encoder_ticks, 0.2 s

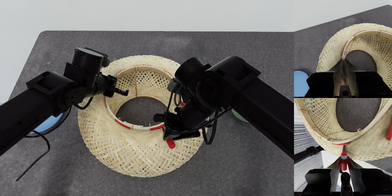R joints 35 90 86 -79 -28 28, 197 -64 201, -18 45 -87, 11 -87 -47, 17. L joints -29 88 73 -30 -4 -3, 386 105 193, 64 -28 -71, -40 -92 -1, 7. Camera 0 0 700, 54 -1 -84, -1 -100 1
2446,3077,3031,1152,1728,2361,17,1722,3044,2879,1706,1998,2013,7

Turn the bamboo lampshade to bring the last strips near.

2443,3080,3035,1162,1734,2357,0,1722,3044,2878,1706,2001,2013,0
